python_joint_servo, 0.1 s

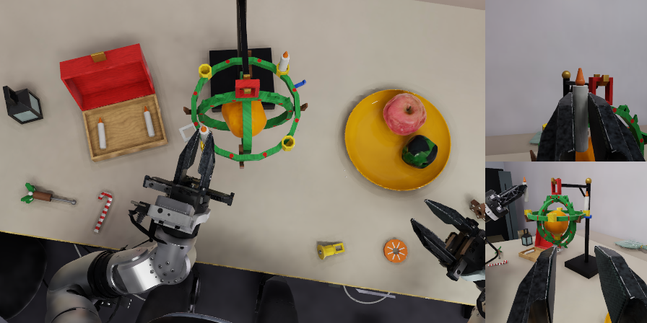R joints -11 -58 -16 22 69 1 87, 258 -242 212, 44 86 26, 89 -46 -1, 30. L joints -28 32 -37 -51 -17 22 52, 288 63 278, 88 -10 47, -11 -99 0, 10. Camera 136 -17 828, 23 5 -97, 19 -98 0
right.servo_j([-0.198, -1.005, -0.278, 0.392, 1.201, 0.024, 1.521])
right.gripper.move(0.030)
left.servo_j([-0.482, 0.563, -0.649, -0.888, -0.295, 0.383, 0.909])
left.gripper.move(0.010)

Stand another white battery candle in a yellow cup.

left.servo_j([-0.454, 0.587, -0.654, -0.854, -0.275, 0.327, 0.880])
left.gripper.move(0.000)
